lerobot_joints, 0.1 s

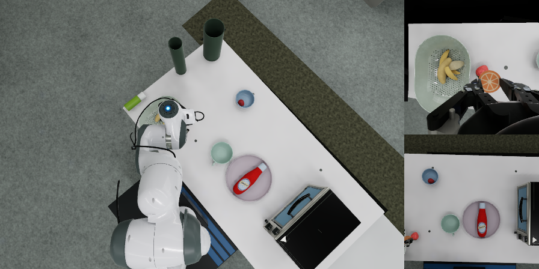R joints 58 6 -5 -141 1 145 40, 287 377 144, -1 -1 -100, 22 -98 1, 43. Camera 261 168 1299, 8 10 -99, 77 -63 0
{"j1.pos": 58.5, "j2.pos": 5.6, "j3.pos": -5.4, "j4.pos": -140.9, "j5.pos": 0.8, "j6.pos": 145.2, "j7.pos": 39.8, "grip.pos": 49}

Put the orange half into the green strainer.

{"j1.pos": 61.5, "j2.pos": 7.5, "j3.pos": -3.0, "j4.pos": -138.5, "j5.pos": 0.6, "j6.pos": 145.7, "j7.pos": 44.7, "grip.pos": 4}
